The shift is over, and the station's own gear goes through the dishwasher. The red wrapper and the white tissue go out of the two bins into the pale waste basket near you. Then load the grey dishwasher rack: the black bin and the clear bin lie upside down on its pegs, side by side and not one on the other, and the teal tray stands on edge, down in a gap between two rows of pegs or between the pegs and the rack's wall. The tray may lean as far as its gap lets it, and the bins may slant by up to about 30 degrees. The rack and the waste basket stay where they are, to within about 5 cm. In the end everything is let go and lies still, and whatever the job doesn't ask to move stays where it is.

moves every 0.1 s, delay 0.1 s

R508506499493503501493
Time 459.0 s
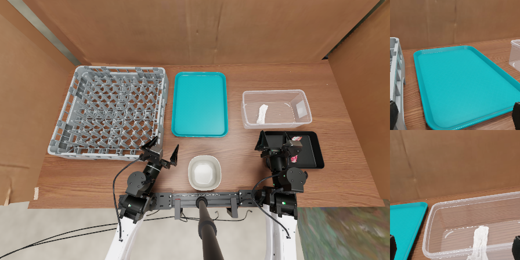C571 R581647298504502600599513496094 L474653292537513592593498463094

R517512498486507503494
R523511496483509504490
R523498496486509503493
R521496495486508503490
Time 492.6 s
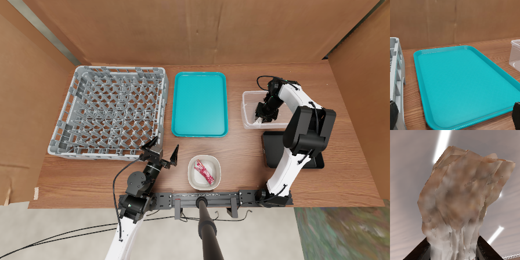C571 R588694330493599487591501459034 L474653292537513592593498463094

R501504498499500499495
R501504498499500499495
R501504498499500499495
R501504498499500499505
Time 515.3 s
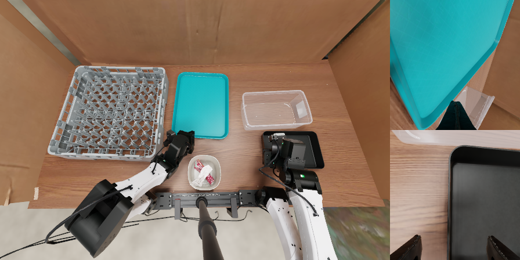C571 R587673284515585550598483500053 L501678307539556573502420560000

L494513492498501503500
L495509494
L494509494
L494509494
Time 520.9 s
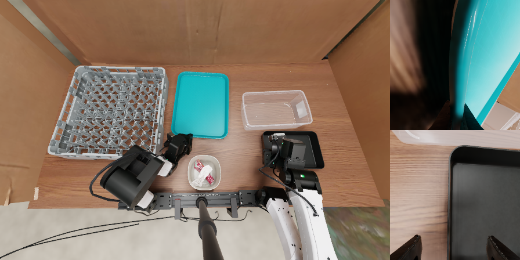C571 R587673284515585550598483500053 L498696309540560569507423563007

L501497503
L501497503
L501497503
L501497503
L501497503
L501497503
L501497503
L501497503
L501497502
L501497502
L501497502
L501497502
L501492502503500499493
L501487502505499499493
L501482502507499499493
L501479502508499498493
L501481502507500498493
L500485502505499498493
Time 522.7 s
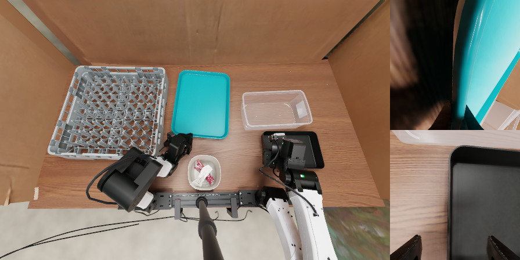C571 R587673284515585550598483500053 L498693309540558571508421561007

L500489501504499498493
L500491501504499498493
L500491501504499498493
L500491501504498498493
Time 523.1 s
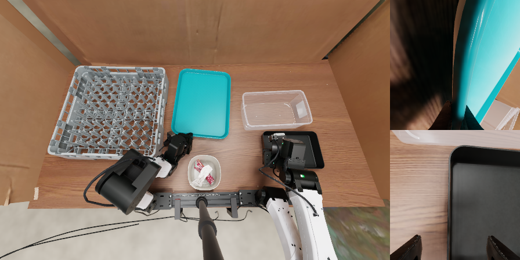C571 R587673284515585550598483500053 L498692309540558571509420560007

L500491501504498498493
L500491502504498497493
L500491502503499497493
L500491501503499497493
L500491502504499497493
L500491502504499497493
L500491501503499497493
L500491501503499497493
L500491502503499497493
L500491502503499497493
L500491501503499497493
L501491501503499497493
L501491501503499497493
L500491502503499497493
L500491502503499497493
L500491502503499497493
L501491501503499497493
L501491501503499497493
L500491501503499497493
L500492502503499497493
L500492502503499497493
L501492502503499497493
L501492501503499497493
L501492502503499497493
L500492502503499497493
L500492502503499497493
L500492502503499497493
L501492502503499497493
L501492501503499497493
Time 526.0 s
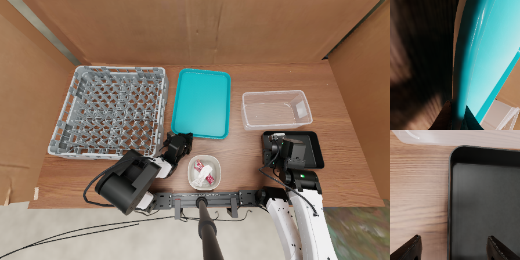C571 R587673284515585550598483500053 L498692309540557572509420559007

L501493501502499498493
L500494501
L500494502502499498493
L500495501
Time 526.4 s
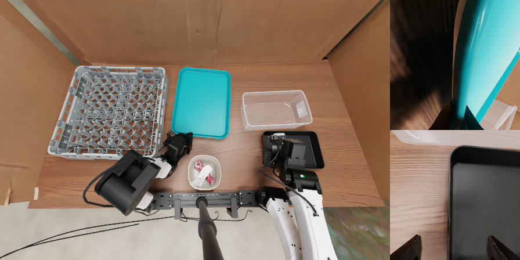C571 R587673284515585550598483500053 L498691310541556572508419558007

L500496501
L500496501
L500480499
L499465497
L501450498502499497493
L504441503505498496493
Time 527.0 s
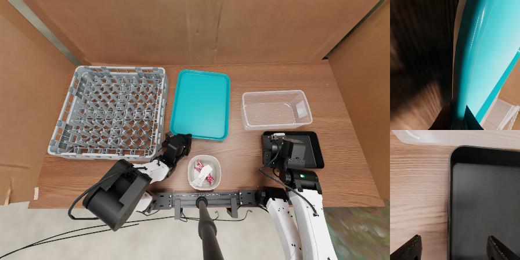C571 R587673284515585550598483500053 L496688306539560570511422562007

L506438506506498495493
L507435508507498495493
L500437509509497497493
L493439509511496499493
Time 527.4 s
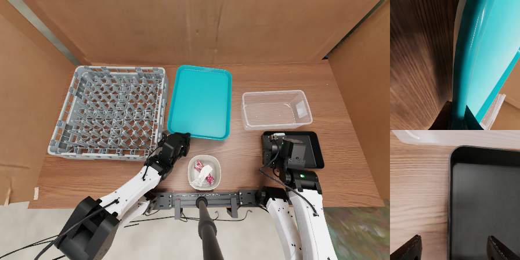C571 R587673284515585550598483500053 L496674304539561569512422562007

L481445509515494503493
L472448510518494507493
L463451511520493511493
L457455510520492514493
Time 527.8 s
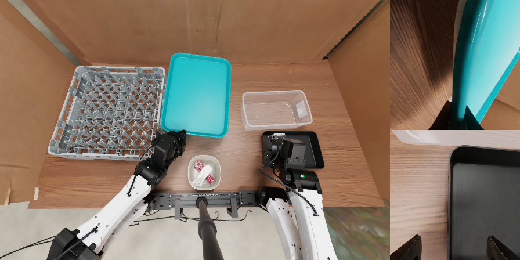C571 R587673284515585550598483500053 L490661304536554576513416553007

L456460508519491516493
L457465506517492516493
L468477504512494513493
L468481503510494513493
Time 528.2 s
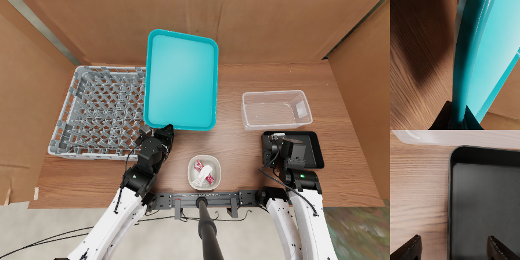C571 R587673284515585550598483500053 L477649306522541588521409537007

L466483502509493514493
L471487501507494512493
L470484501508494512493
L467483502508494513493
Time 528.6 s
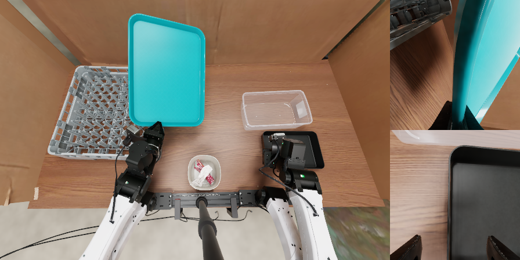C571 R587673284515585550598483500053 L466643306511534593531409529007

L471486502507495511493
L471484502507495511493
L471481502508495512493
L476481503507497510493
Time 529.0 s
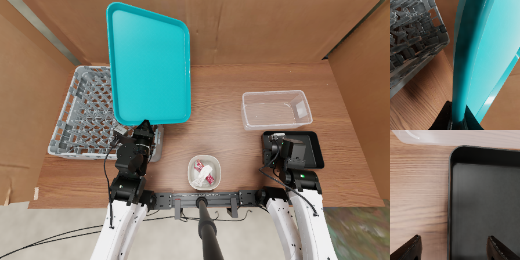C571 R587673284515585550598483500053 L454638307498528596541413526007

L474479503508497510493
L473477503508497511493
L477478503508498510493
L476477504507497510493
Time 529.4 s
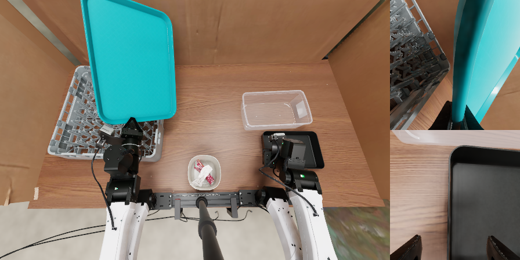C571 R587673284515585550598483500053 L442633307486520597550417524007

L474475504507497511493
L476477505507498509493
L474474504507497510493
L473471504508498511493
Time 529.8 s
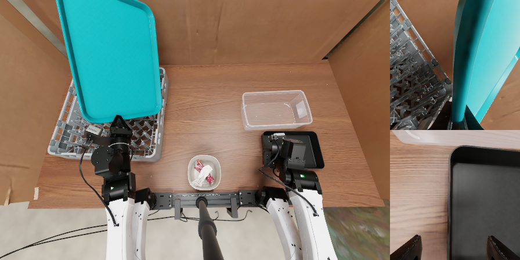C571 R587673284515585550598483500053 L431628307476512596558422524007

L475472504507498510493
L474469504507498510493
L472467504508498511493
L474464504508498511493
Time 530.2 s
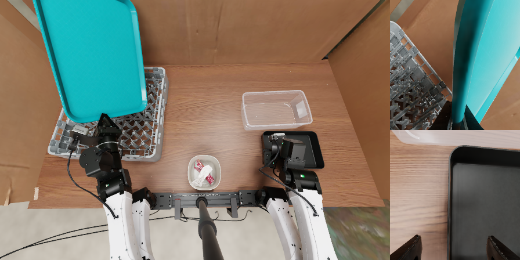C571 R587673284515585550598483500053 L420624307468505594566429526007

L473461503509498511493
L471461502509498512493
L472463502508498511493
L470465502507497511493
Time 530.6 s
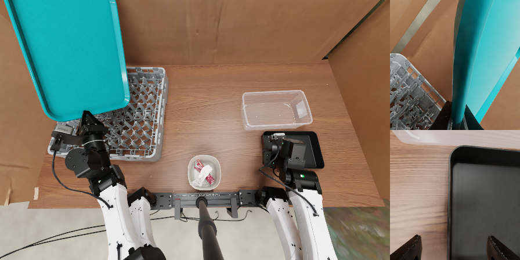C571 R587673284515585550598483500053 L408617307461494592573437527007

L468466502507497512493
L469467502507497511493
L468467502507497511493
L466468502506497512493
